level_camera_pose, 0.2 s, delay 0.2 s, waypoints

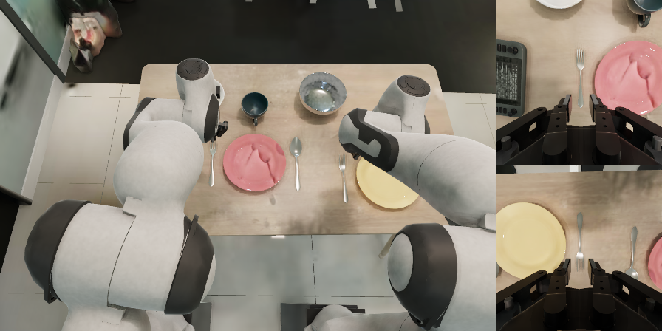R 361 898 407, 0 100 -4, -100 0 1, 25. L -108 899 463, 0 100 2, 100 0 -1, 25. Camera 1094, 2 92 38, 100 -2 0
R590725352500600496400500501025 L473725366500600502600500499025

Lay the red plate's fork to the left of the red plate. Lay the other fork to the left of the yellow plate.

done
